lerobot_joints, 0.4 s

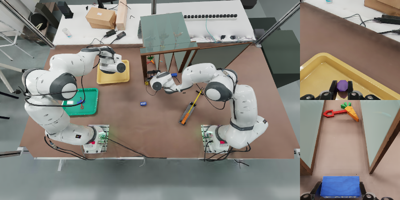R joints 31 49 19 -93 -90 144 111, 550 5 19, 63 7 -77, 11 -99 0, 56. L joints -12 24 -8 -119 84 136 -129, 653 407 134, 60 49 -63, 64 -77 1, 17. Camera -33 28 1051, 32 1 -95, -1 -100 -2
{"right_j1.pos": 31.5, "right_j2.pos": 49.2, "right_j3.pos": 19.3, "right_j4.pos": -93.0, "right_j5.pos": -90.1, "right_j6.pos": 144.1, "right_j7.pos": 111.4, "right_grip.pos": 65, "left_j1.pos": -12.2, "left_j2.pos": 23.6, "left_j3.pos": -8.3, "left_j4.pos": -118.9, "left_j5.pos": 84.2, "left_j6.pos": 136.1, "left_j7.pos": -129.0, "left_grip.pos": 20}

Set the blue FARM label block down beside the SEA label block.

{"right_j1.pos": 30.4, "right_j2.pos": 46.4, "right_j3.pos": 20.6, "right_j4.pos": -95.0, "right_j5.pos": -88.4, "right_j6.pos": 143.7, "right_j7.pos": 109.2, "right_grip.pos": 18, "left_j1.pos": -12.2, "left_j2.pos": 23.6, "left_j3.pos": -8.3, "left_j4.pos": -118.9, "left_j5.pos": 84.2, "left_j6.pos": 136.1, "left_j7.pos": -129.0, "left_grip.pos": 0}
